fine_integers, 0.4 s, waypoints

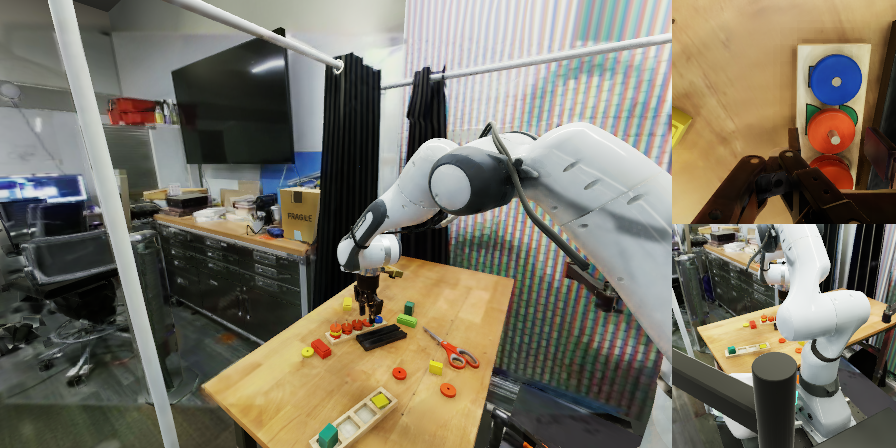R 648 -188 40, 1 0 -100, -96 28 -1, 49. Camera 134 461 563, 69 -68 -23, -70 -71 -1
64819,-18786,3998,-18785,25105,-151,4923

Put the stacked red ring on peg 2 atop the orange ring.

50076,-15643,7473,-18862,25180,-59,4912
